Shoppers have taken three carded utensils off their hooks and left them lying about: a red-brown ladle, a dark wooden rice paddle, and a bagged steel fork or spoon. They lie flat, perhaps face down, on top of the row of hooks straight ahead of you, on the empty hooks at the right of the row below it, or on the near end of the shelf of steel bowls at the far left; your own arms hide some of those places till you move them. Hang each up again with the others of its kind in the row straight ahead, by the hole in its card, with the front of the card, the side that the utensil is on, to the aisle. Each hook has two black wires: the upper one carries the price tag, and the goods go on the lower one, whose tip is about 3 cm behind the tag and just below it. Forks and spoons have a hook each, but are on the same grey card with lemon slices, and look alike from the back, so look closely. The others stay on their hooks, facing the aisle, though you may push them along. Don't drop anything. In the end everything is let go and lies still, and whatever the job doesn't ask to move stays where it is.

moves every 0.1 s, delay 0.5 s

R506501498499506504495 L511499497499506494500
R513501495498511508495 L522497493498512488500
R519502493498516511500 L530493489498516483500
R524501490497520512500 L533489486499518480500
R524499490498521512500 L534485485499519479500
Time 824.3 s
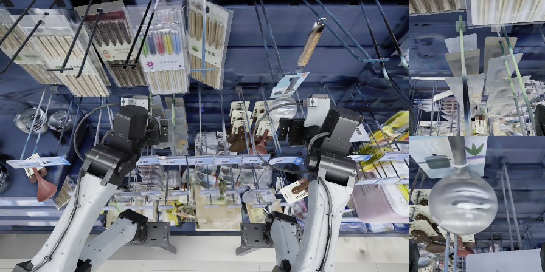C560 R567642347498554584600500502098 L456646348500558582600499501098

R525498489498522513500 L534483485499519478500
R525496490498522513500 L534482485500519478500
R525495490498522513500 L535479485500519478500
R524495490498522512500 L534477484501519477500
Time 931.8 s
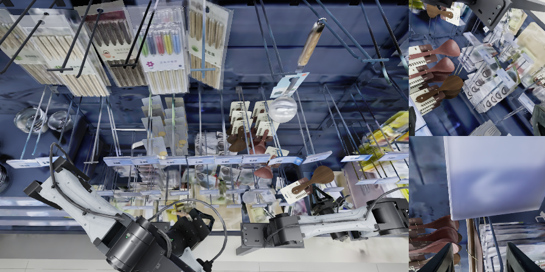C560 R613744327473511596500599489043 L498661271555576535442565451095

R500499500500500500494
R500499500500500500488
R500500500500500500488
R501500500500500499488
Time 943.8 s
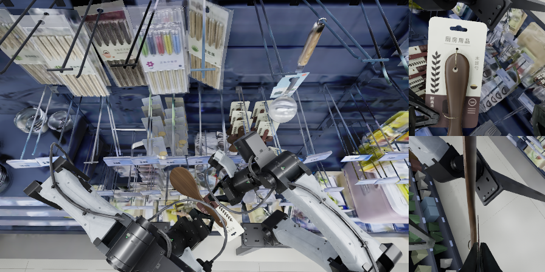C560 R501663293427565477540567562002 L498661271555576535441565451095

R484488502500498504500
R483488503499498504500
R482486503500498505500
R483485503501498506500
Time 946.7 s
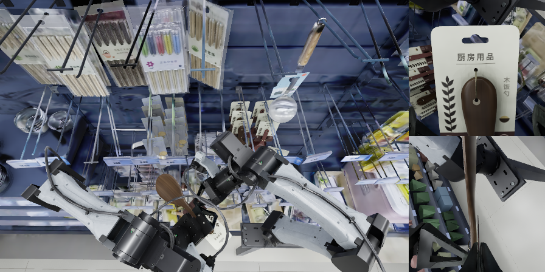C560 R492662289431564465541574554002 L500665274558574535443567453095

L505509499
L503506499
L502504498
L501504498
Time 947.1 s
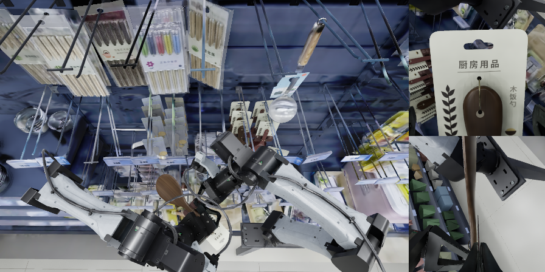C560 R492662289431564465542574553002 L503667275558574535443567453095

L500504499
L500505499
L500504499
L500502499
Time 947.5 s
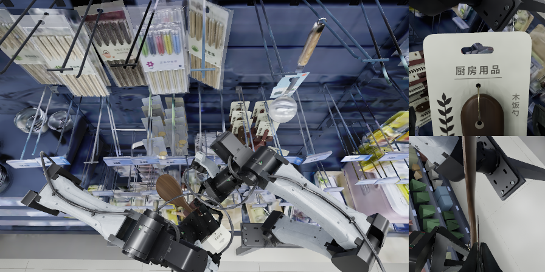C560 R492662289431564465542574553002 L504668276558574534442567453095

hold
hold
hold
L500500500500499500495
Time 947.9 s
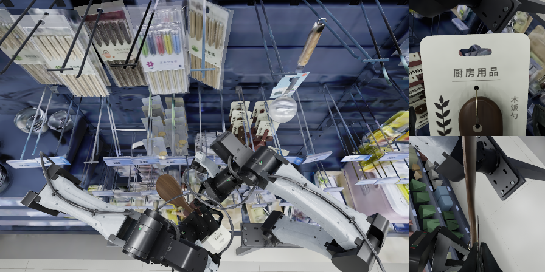C560 R492662289431564465542574553002 L504669276558574533442567453095

L500500500500499500495
L500500500500499500491
L500500500500499500491
L500500500500499500491
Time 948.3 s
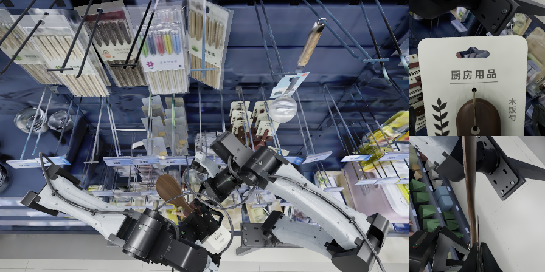C560 R492662289431564465542574553002 L504669275559574532442566453095

L500500500500499500491
L500500500501499500491
L500500501501499500491
L500500501501499500491
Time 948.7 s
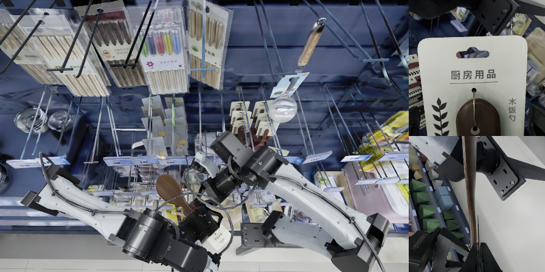C560 R492662289431564465542574553002 L504669275559574532442566453088

L500498502501500500491
L500498502501500499491
L500498501501500499495
L500498501501500499495
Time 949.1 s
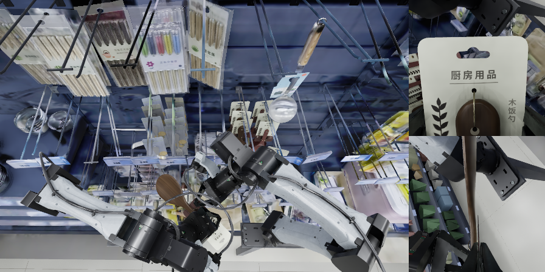C560 R492662289431564465542574553002 L504669275558575532442566452073

L500498501501500499495
L500498502501500500506
L500498502
L500498501
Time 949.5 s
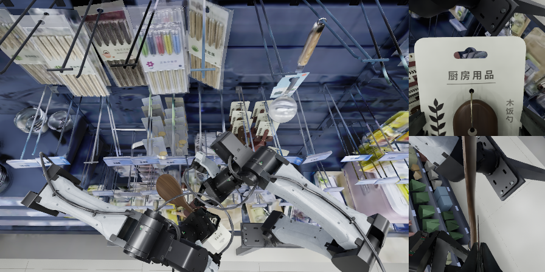C560 R492662289431564466542573554002 L504670275558575532442566452070

L500498501
L500498501
L500498501
L500498501
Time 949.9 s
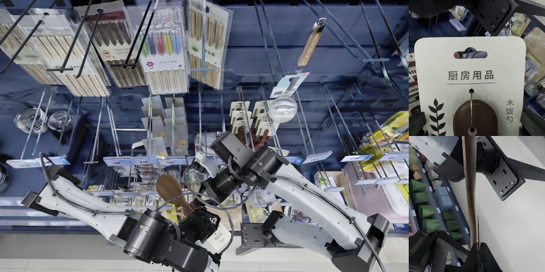C560 R492662289431564466542573554002 L504670275558575532442566452070

L500498501
L500498501
L501498501
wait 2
R500501499499500500538
R500501499499500500538
R500501500499500500523 L500501498
L500503497
L500503497
L500503498
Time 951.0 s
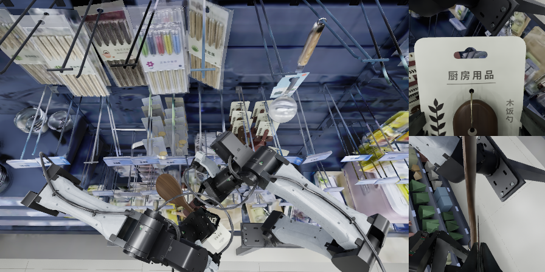C560 R492662289431564466541574554010 L504669276558575533442566452070

R507497499500498500500 L500503497
R514493498500496500500 L500503497
R520487501499497499500 L499503498
R523482506 L499503498
R525485514502505498500 L506503502498495495500
R528490517504511496500 L513503507497490489500
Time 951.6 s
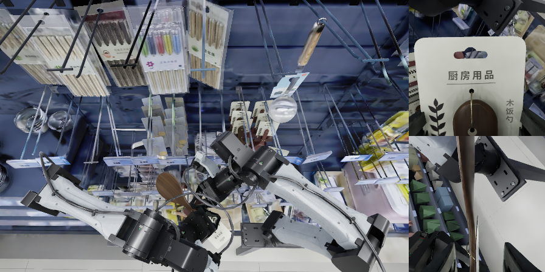C560 R492662289431564466541574553039 L504668276558574534442567453070

R532492520506516496500 L518506512497485485500
R535491523508519495500 L520506518498482483500
R538490525510521495500 L520504520498481482500
R538491525509522494500 L520504521498481481500
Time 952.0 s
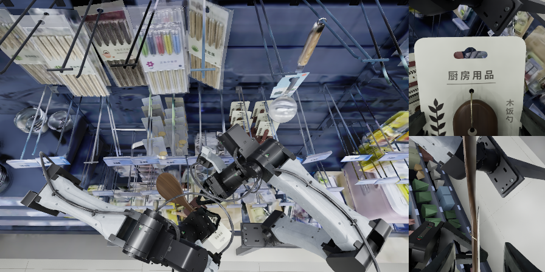C560 R497657292430563466542574552040 L504668276559574534443567453070

R538492524509522493500 L519503522498481481500
R538492523509522493500 L518503522499481481500
R539492523509522492500 L517502523499481481500
R540492522508522492500 L515502523499481480500
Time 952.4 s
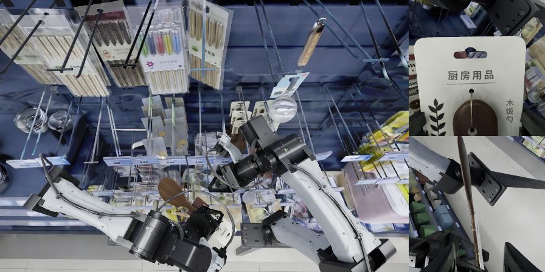C560 R505654300426565482552572546040 L508672279562569539456571445070

R541493521508522492500 L514502524498481480500
R542495520508521492500 L513501524498481480500
R543496518508521491500 L512501524499481479500
R544497517507521491500 L511501524499481479500
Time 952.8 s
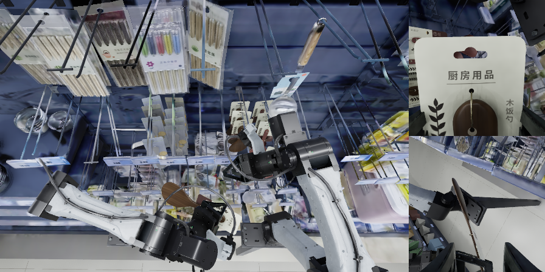C560 R516650309426567507564568536040 L513675285563560549477575438070

R531498511505514492500 L507498518499486484500
R533500509504513492500 L506497518499486484500
R537499509504515491500 L506497519499485482500
R534500508504514492500 L503501517500487486500
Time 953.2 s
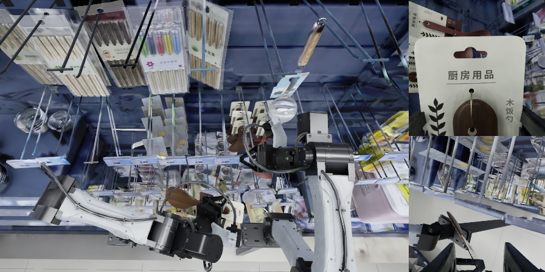C560 R528647318433568531574563522040 L516679291562552559499576435070

R536501506503514492500 L502503518500486486500
R540502506502515492500 L503500520500485484500
R538502505502514492500 L502500519500486485500
R539501503501514493500 L501501519500486485500
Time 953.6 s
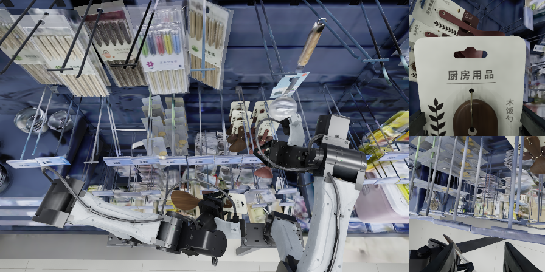C560 R538645322443568547580559511040 L519680296560544566518573435070

R542500501501515492500 L500500520499486483500
R540500501501514493500 L499501518500487485500
R540500498500513493500 L499501519500486485500
R543500496500514493500 L500500519500486484500
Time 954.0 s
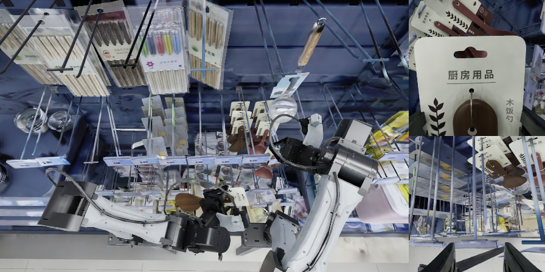C560 R550645325456568559583556497040 L520682301556538573534570437070

R543499495500514493500 L499500519500486484500
R542500492500513494500 L499500518500486484500
R543500490500512495500 L499499516501486484500
R546500488500513495500 L500499517501486484500
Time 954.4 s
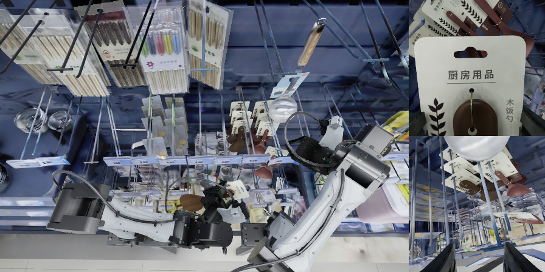C560 R561645327469569566583553483040 L520684306552533579548565441070

R531500492500508496500 L499497513501489487500
R529503490500507497500 L501495512501489487500
R533505488500508497500 L503494511502489486500
R541507484500511497500 L505496513502488486500
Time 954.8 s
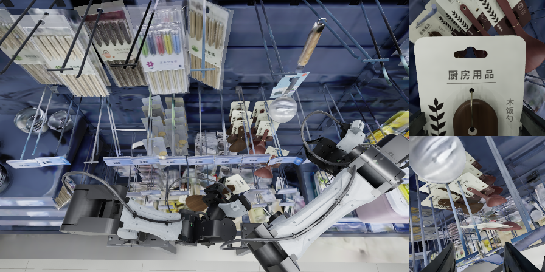C560 R573645326481569570581551471040 L521686310547528584561559447070

R532506488500507497500 L503495511502489488500
R531510488500506498500 L504492510502490487500
R532515487499505499500 L505492509502490486500
R537521483499507501500 L506494510502489486500
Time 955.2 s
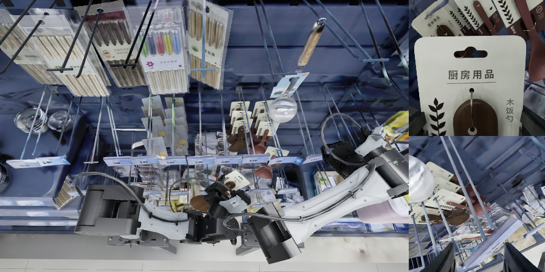C560 R587647323492570571575551458040 L522688314540522589572552454070

R529520487498505502500 L504495509502490489500
R527524487499504503500 L504494509502490488500
R526527488499504503500 L504495509502490488500
R530534485498506504500 L505496509503489488500
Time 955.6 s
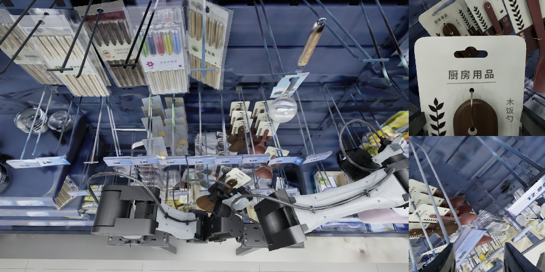C560 R597649319500570571570551450040 L524688317535518592580545461070

R524529488498504503500 L503496507502491490500
R522530490499503504500 L504496507502491490500
R521534491499503504500 L504496508502491490500
R523542491499504507500 L507499508502490489500
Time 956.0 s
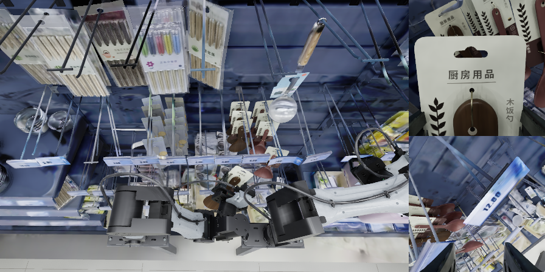C560 R607655316502571571564553445040 L526688319530513594587538467070

R517534493499503505500 L503500507502492492500
R517533496499502505500 L504499506502492491500
R515534498499502505500 L504498506502492491500
R515538499499503507500 L506498507502492491500
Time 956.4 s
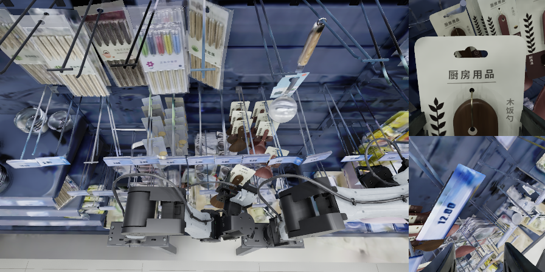C560 R615663313502571570558556442040 L529688321525509597592530474070

R512536500499503507500 L504499506501493492500
R510530500499502505500 L502499505501493494500
R508524500499502503500 L501499504501494495500
R505522500499501504500 L501500504501494496500
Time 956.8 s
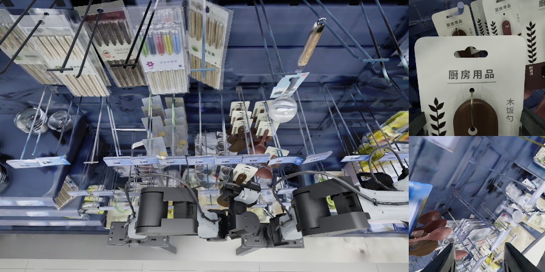C560 R621674312499571570554559440040 L531688322519506598595523480070

R503520500499501504500 L500501504501495497500
R501518501499501504500 L500501504501496498500
R500517501499501504500 L500501504501496498500
R499516501499500504500 L500502503500496499500
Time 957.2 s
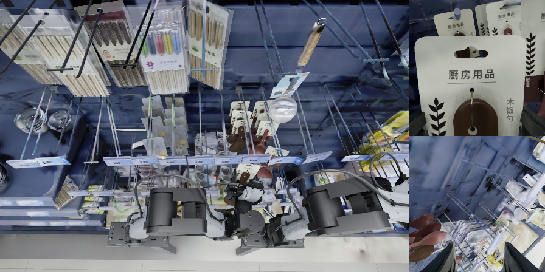C560 R624682313497571570549562439040 L534688323515504599597516484070

R499517501499500505500 L500501503500496499500
R498517501499500505500 L499502503500497500500
R497513501499500504500 L498502503501497501500
R496510500499500504500 L497503503501497502500
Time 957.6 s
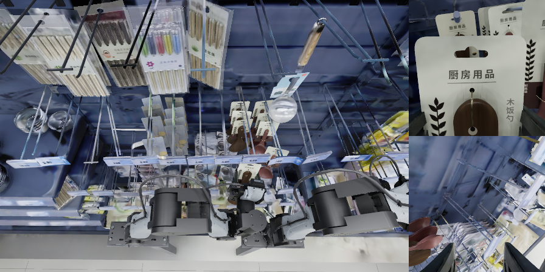C560 R627687313497571570548563438040 L535688324512502599599511488070

R496508500499500503500 L497503503501498502500
R495508500499500504500 L498502502
R495508500499500504500 L498502502
R495508500499500504500 L498503502
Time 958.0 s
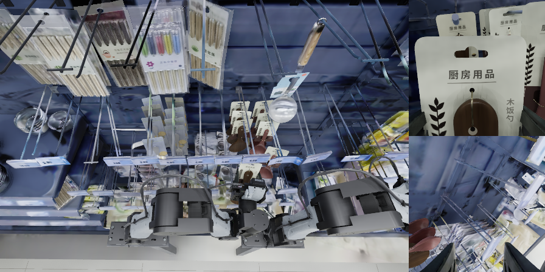C560 R628690313496571570547563438040 L536687324511502599599508489070

R495507499499500503500 L498502501
R496505499 L499501501
R498502499
hold
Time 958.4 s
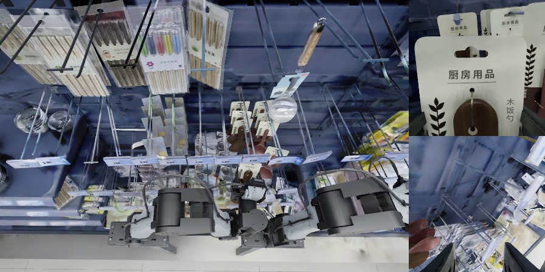C560 R628690313496571570547563438040 L536687324510501599599507490070

hold
hold
L500495502500502500500
L500488504499504501500
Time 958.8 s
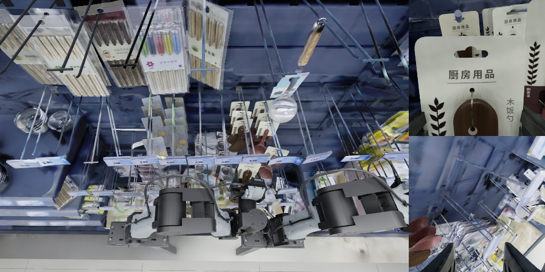C560 R627692313494571570545564438040 L535688325509501600599509491070

L498482505499504500500
L496476506499504498500
L497478504500504496500
L499486501500504497500
L501493499500503499500
L501493499500503499500
L502493499500503499500
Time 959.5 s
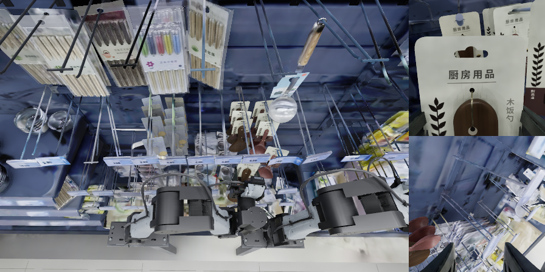C560 R627692313494572569545564438040 L534686326509501600599511491070

L502493499500503498500
L501493499500502498500
L500493499
L500495499
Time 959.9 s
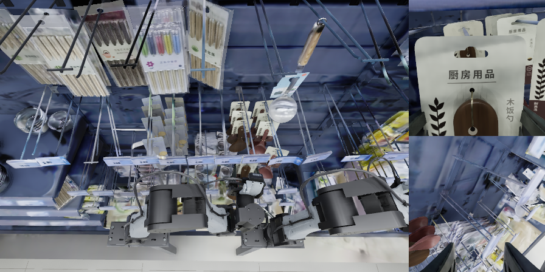C560 R627692313494572569545564437040 L534683327510501600599510490070

L500498499
hold
hold
hold
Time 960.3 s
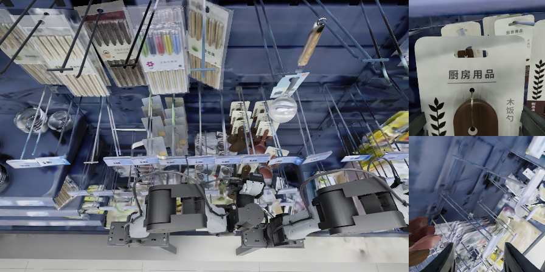C560 R627692313494572569545564437040 L534683327512501599599509488070

L501502502
L502502504
L502502503
L501502503
L501502502
L501503502
L501502502
L501502502
L501503502
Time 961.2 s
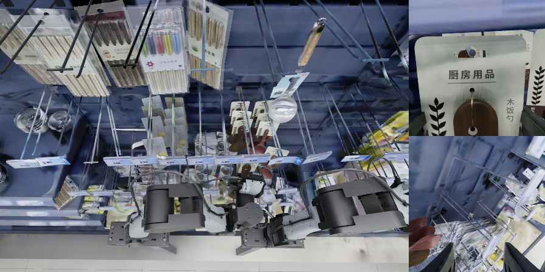C560 R627692313494572569545564437040 L534681327512501599599508488070

L501502501
L502502501
L502503500
L502503500
L501502500
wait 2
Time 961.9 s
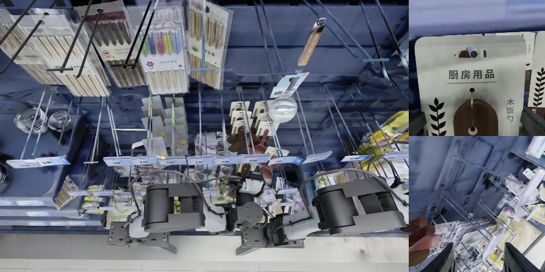C560 R627692313494572569545564437040 L534681328511501599599508488070

hold
L501500503500498500500
L501501506
L501502508500497500500
L500504508
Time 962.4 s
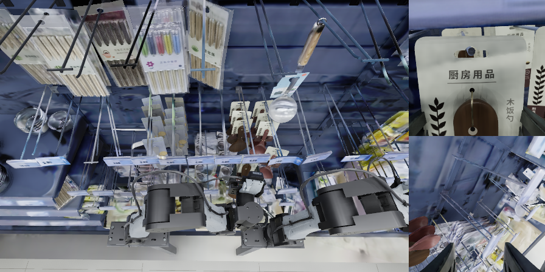C560 R627692313494572569545564437040 L534682328511501599599508488070

L500505507
L501505507499499501500
L502504507499503501500
L503503506499506500500
L500503506500507500500
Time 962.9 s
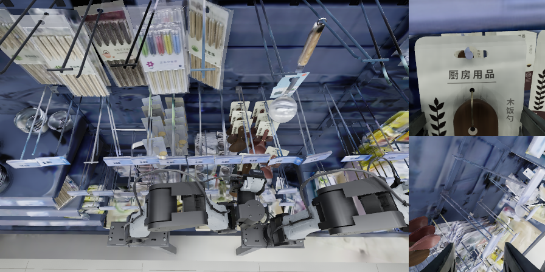C560 R627692313494572569545564437040 L535682330510501600599508490070

L496503505500506501500
L495502504500505501500
L495501503500503502500
L495502501499502502500
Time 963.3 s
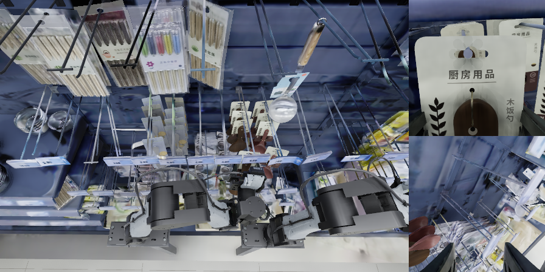C560 R627692313494572569545564437040 L535683332509501600599508491070

L495502500499501503500
L495502500499501503500
L495502500499501503500
L495502500499501503500
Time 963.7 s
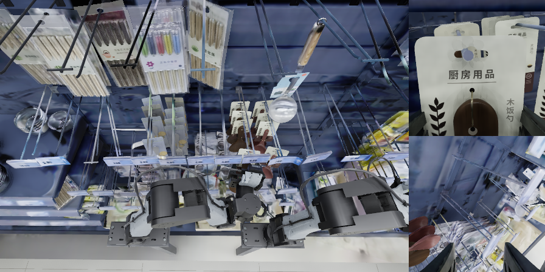C560 R627692313494572569545564437040 L535684334514501599599507486070

L495502499
L497502499
L497502500
L498502500
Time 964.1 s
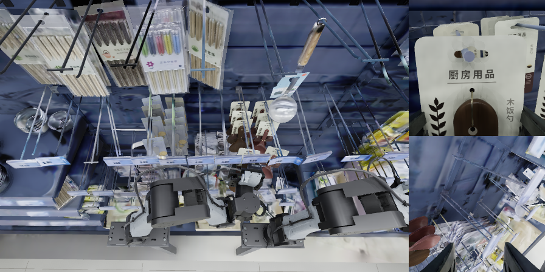C560 R627692313494572569545564437040 L535684334515501599599507485070

L498502500
L498502500
L498502500
L498502500
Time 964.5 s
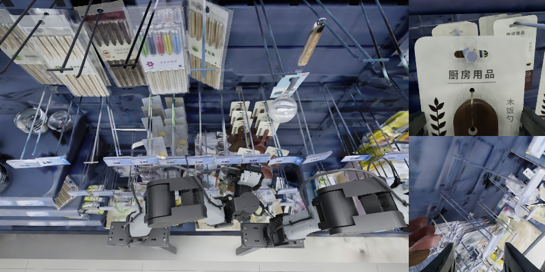C560 R627692313494572569545564437040 L535684334517502599598508483070

L498502500
L498502500
L498502500
L499502500
L499501500500499501526
L500501500500500501526
L502499500501500499515
L505495500501501497500
L502497490501500495500
L499499481501500495500
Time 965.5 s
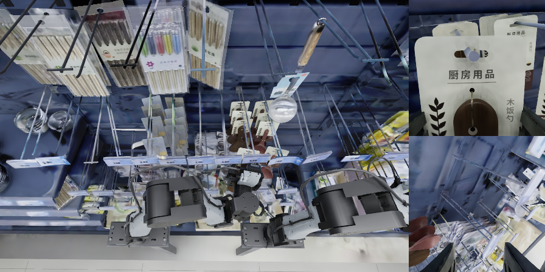C560 R627692313494572569545564437040 L534684334517502599598508483070

L490496473501502495500
L485492467500506494500
L481485464500508493500
L482474463500509488500
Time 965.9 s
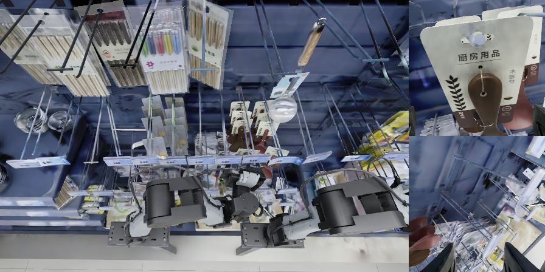C560 R627692313494572569545564437040 L533685334515503599598511485095

L488473468500507487500
L492477468499507488500
L494481470499507490500
L494482471499507491500
